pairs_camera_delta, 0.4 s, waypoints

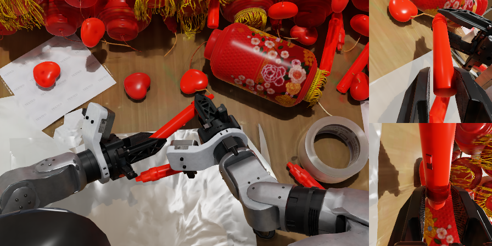R 27 -29 746, -36 -65 67, -20 -65 -74, 25. L -45 24 721, 84 -32 44, 52 29 -80, 20. Camera 751, -1 -32 -95

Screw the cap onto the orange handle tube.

R: position x=-9 y=+3 z=-3 rotation rx=-7.5 ry=+4.2 rz=-3.7 grip=-25 | L: position x=+0 y=-1 z=+0 rotation rx=+14.7 ry=-11.6 rz=+4.9 grip=-20
